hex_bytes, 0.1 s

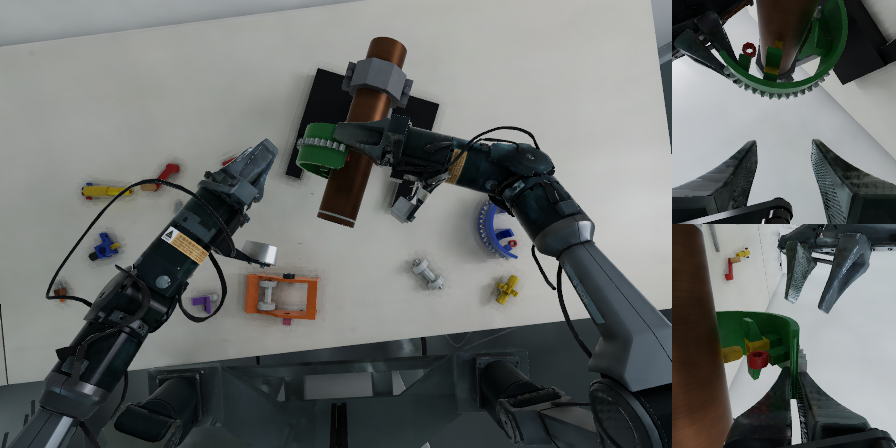R 8 449 128, -95 15 28, -15 -99 4, 6. L -106 442 99, 52 31 79, -55 83 4, 50. Camera 696, -1 100 2, 100 1 0

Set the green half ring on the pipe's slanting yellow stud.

7FB7E97F9800800800FFF8008008008008008007F4
